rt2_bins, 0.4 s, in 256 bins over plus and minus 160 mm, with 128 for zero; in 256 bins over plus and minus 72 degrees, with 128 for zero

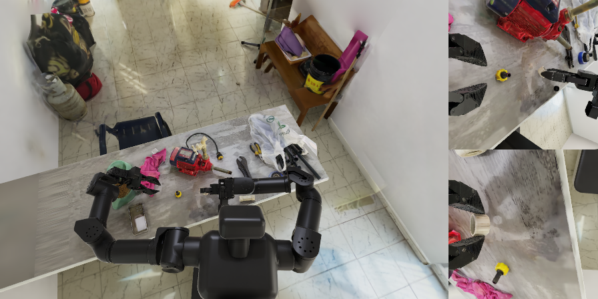R 355 167 35, 18 54 -82, -18 84 52, 38. L 346 420 102, -1 -71 -71, -100 0 0, 32. Camera -86 39 1337, 48 2 -88, 3 -100 -1

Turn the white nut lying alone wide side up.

0 128 128 126 100 83 187 187 128 128 128 128 128 128 168
